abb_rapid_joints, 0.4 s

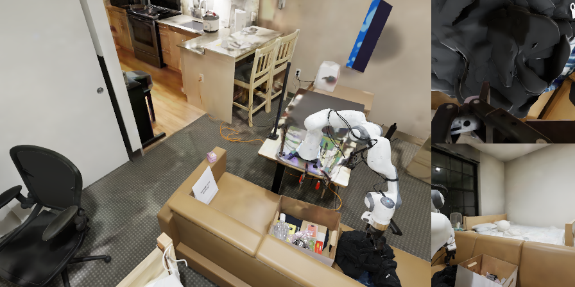R joints 62 57 -15 -93 32 158 91, 491 513 228, 14 14 -98, 88 43 19, 88. Camera 1578 46 1680, -65 -36 -66, -48 87 0
MoveAbsJ [61.5,56.9,-14.8,-92.7,32.3,157.8,90.5], vmax, fine, tool0;
g_MoveTo 88.2;

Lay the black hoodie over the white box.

MoveAbsJ [59.5,68.4,-14.2,-79.7,31.9,154.1,91.4], vmax, fine, tool0;
